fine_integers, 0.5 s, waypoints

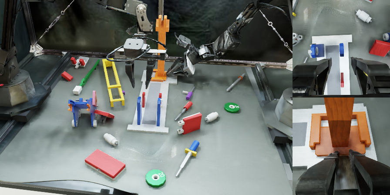R 269 -49 21, 1 85 -53, 100 0 1, 11. L -14 26 133, -34 -1 -94, 3 100 -2, 33. Camera -745 -87 587, 82 11 -56, 13 -99 0
26913,-4927,2147,-16088,-16074,-8988,1089,-1428,2578,13341,-438,-27994,173,3336

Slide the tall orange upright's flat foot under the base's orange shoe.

26607,-3583,2029,-16086,-16080,-8883,1048,-1429,2573,13341,-436,-27997,160,3390
